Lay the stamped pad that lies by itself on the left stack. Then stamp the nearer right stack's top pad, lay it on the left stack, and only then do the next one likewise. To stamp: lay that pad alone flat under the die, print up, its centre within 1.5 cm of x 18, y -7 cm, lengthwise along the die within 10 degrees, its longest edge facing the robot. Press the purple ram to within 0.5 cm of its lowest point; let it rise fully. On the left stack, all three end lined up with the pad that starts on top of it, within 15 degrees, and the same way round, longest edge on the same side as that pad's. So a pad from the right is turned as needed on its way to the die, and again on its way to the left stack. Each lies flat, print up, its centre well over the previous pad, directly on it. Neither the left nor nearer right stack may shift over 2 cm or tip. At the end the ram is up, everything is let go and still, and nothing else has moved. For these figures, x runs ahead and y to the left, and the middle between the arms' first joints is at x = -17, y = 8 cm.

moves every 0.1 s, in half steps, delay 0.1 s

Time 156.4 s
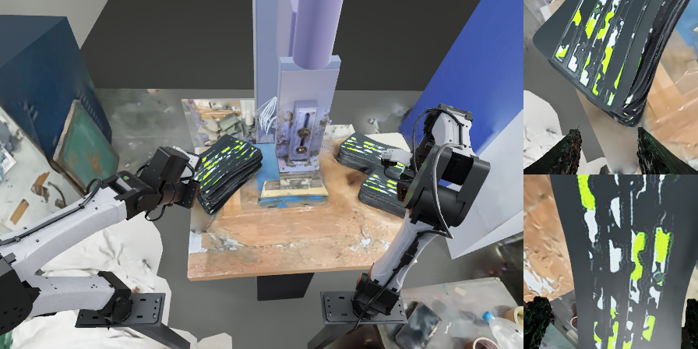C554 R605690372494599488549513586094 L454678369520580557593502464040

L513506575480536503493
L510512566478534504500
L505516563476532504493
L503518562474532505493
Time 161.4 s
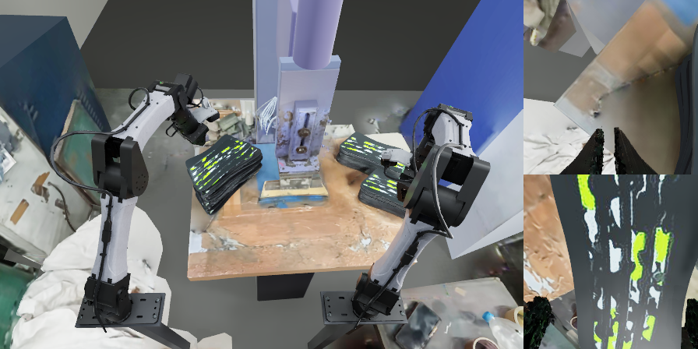C554 R605690372494599488549513586094 L453694417523596517574494433010

L504490484496504495500
L505488482496504495509
L509488479496504495509
L513488478496504495513
L514488475496504495509
L516488477496504495513
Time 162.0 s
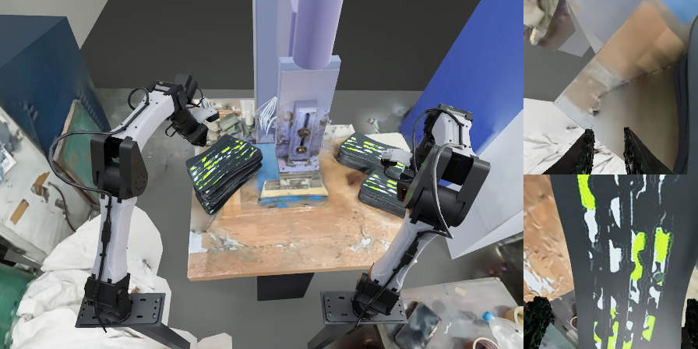C554 R605690372494599488549513586094 L453694416523596516574494433027

L520490476496504495509
L521490478496504495513
L520490476496502495509
L517490481498502494505
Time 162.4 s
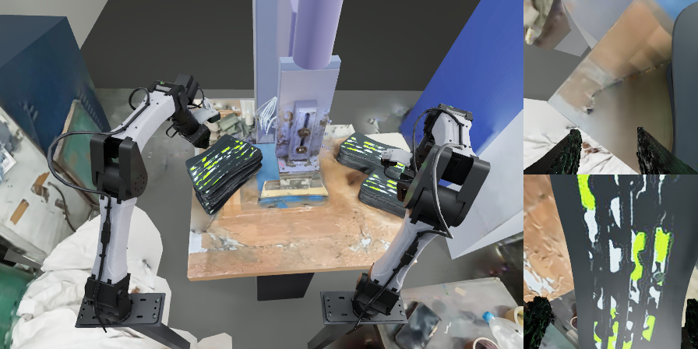C554 R605690372494599488549513586094 L454693415523596516573494432042

L514490482498502494500
L513492486498500494500
L511494487496500495500
L511494487496500495500
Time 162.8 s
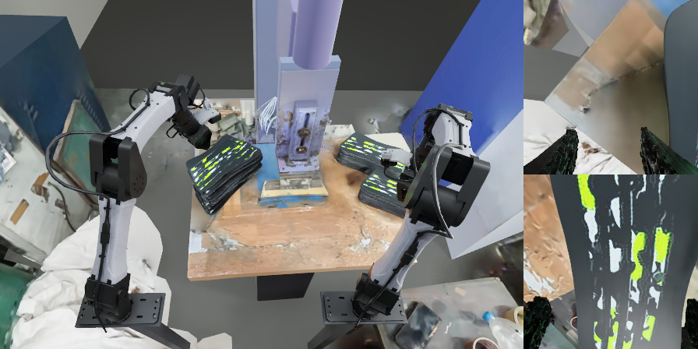C554 R605690372494599488549513586094 L455693414523596516573494432044

L511494487496500495500
L511494487496500495500
L511494487496500495500
L511494487496500495500
L511494487
L509494489
L508496492
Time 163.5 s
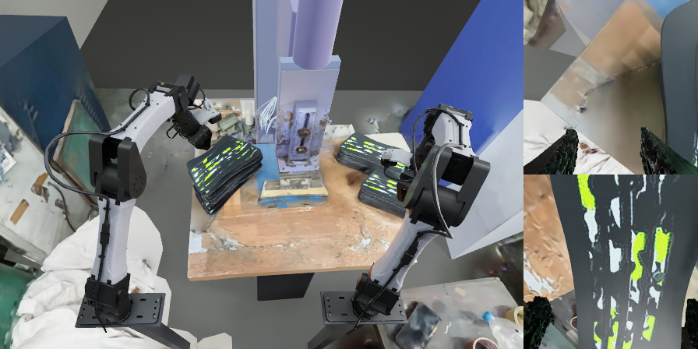C554 R605690372494599488549513586094 L455692413525596516573492432044

L503500495
L501502496
L499502498
L499502496
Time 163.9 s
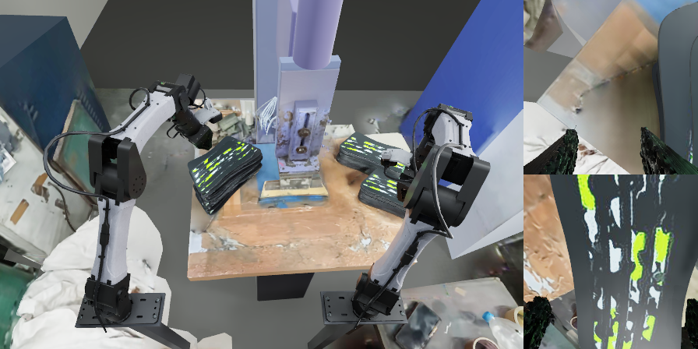C554 R605690372494599488549513586094 L456692413526595515573491432044

hold
L499504496
L499502498
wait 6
L499502498500500500509
L499502498500500500509
L499502498500500500505
hold
hold
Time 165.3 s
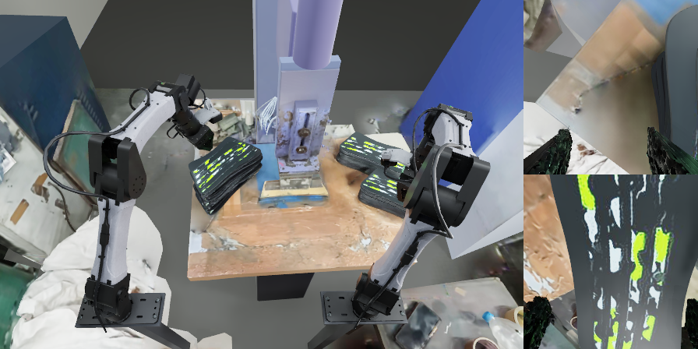C554 R605690372494599488549513586094 L456692413526595515573491432053

hold
L498502499500500500509
L498500501500500500509
L499498502500500500505
hold
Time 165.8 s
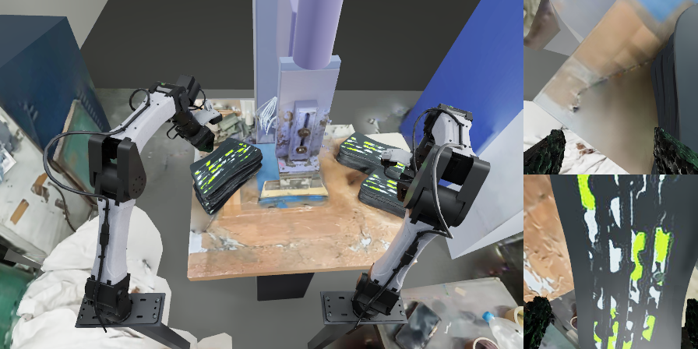C554 R605690372494599488549513586094 L456692412526596514573491432062

L499498502
hold
L499498502502500499509
L499498502502500499509
hold
L499498504
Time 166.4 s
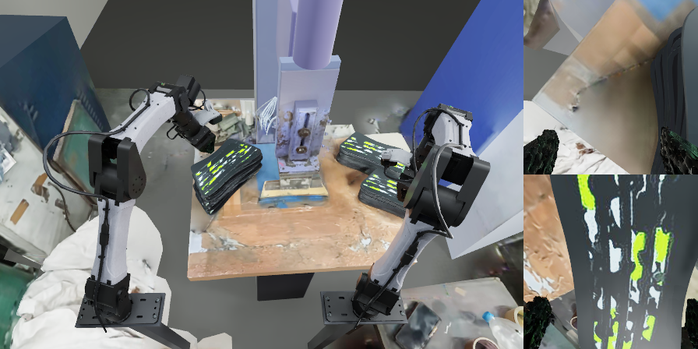C554 R605690372494599488549513586094 L456693412526596514573491432070

L499498504
L499496504
L499496504
L499498504
L493494510502500499493
L486492518502500499493
L484468519502500499494
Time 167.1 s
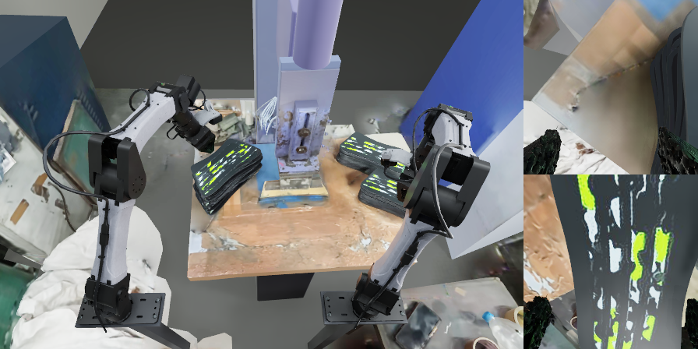C554 R605690372494599488549513586094 L456692412526595515573491432064

L485446521
L484446511
L479464500491500505500
L480512472489494505500
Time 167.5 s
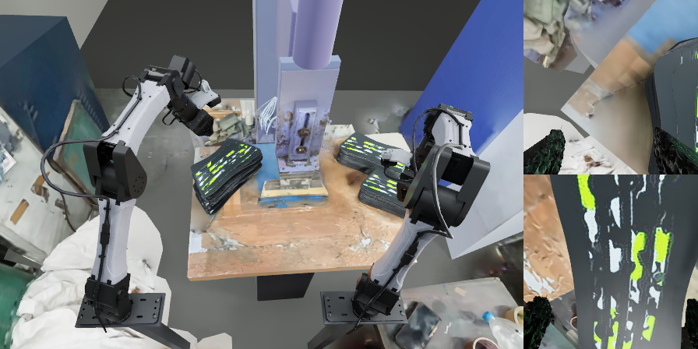C554 R605690372494599488549513586094 L458674417530592526573496431062

L480542452490488503500
L485544430498482501500
L497496451525478493500
L505464482537480492500
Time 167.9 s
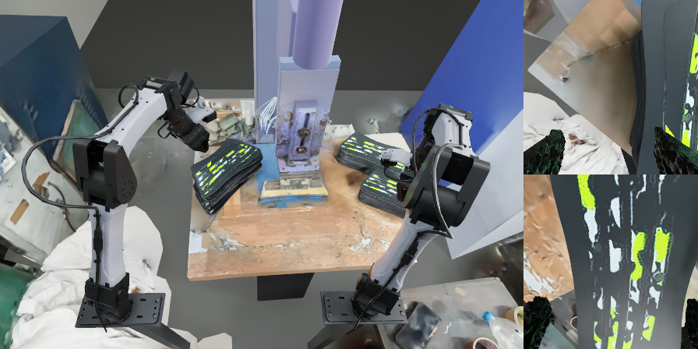C554 R605690372494599488549513586094 L454684400527595514577488437062

L510464485540482493500
L509480481534482495500
L503502458527480499500
L501498483521482500500
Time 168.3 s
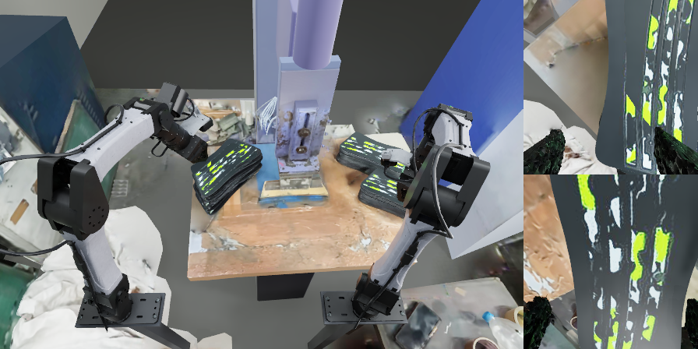C554 R605690372494599488549513586094 L456679391530592527579492440062

L501490483525482499500
L500488479527480499500
L497496451523478500500
L499488475520482499500
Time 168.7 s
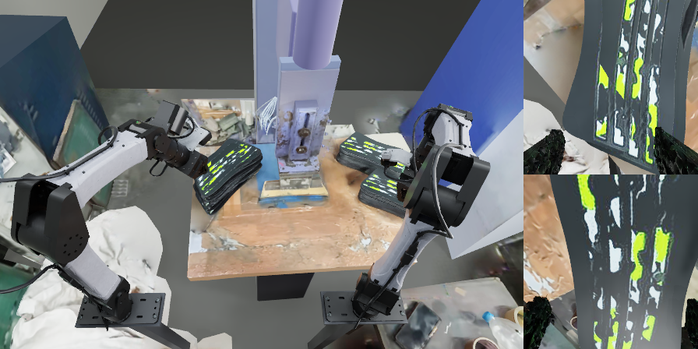C554 R605690372494599488549513586094 L457680381530589534582494444062

L499486480524478497500
L497492474526474497500
L496498457525476499500
L498488457526474497500
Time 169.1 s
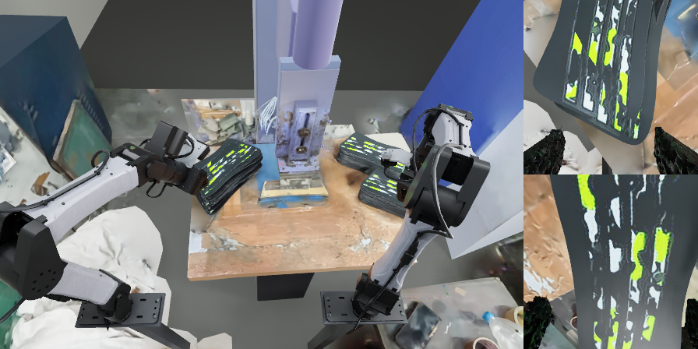C554 R605690372494599488549513586094 L458680370530586542585496448062

L498484461530470496500
L495488460528468496500
L494488456528466494500
L492486457529464494500
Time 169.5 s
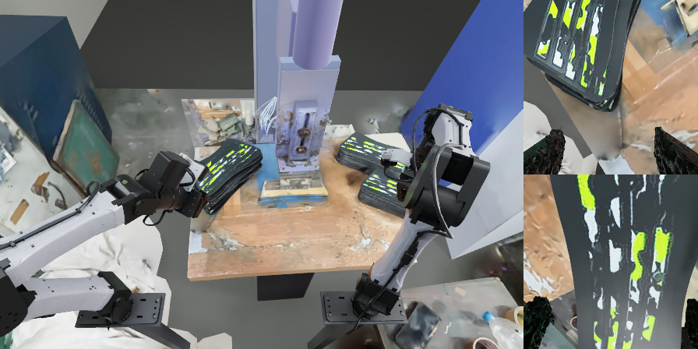C554 R605690372494599488549513586094 L460679356530581551588498452062

L491486459528464494500
L487486483524466496500
L481488493520466499500
L477496492517468501500
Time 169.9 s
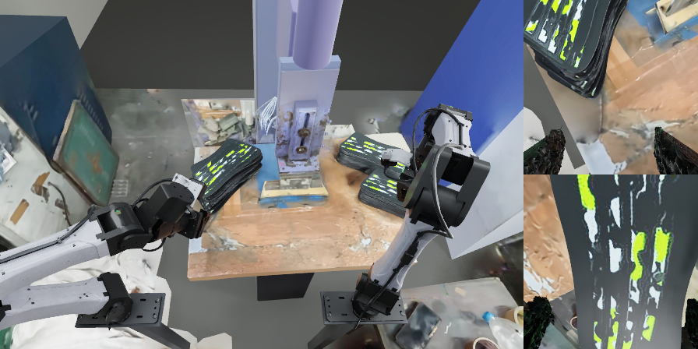C554 R605690372494599488549513586094 L462677346529573562592497460062

L479498485516472504500
L476498488516474504500
L474498495514474506500
L475498499514476506500
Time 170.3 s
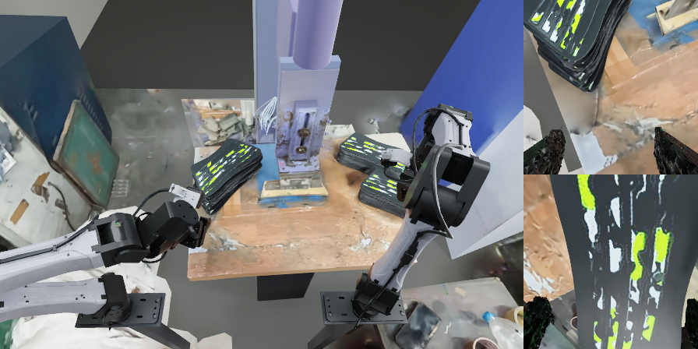C554 R605690372494599488549513586094 L462677340528570566593496464062

L476498503512478507500
L476498504512480507500
L478498502512480507500
L480496501514482506500
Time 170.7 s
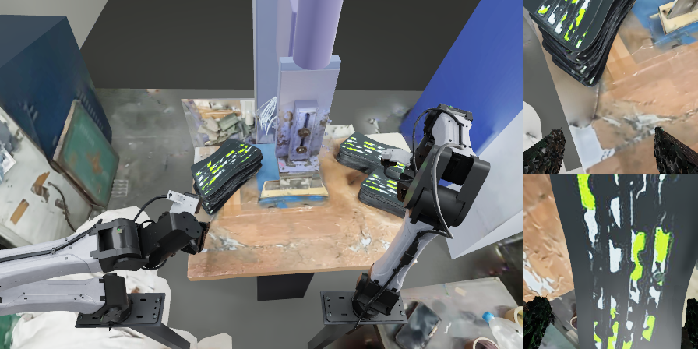C554 R605690372494599488549513586094 L462677338526569568595496468062

L479496506513484509500
L479496514513484509500
L478498519511486509500
L482496517511488509500
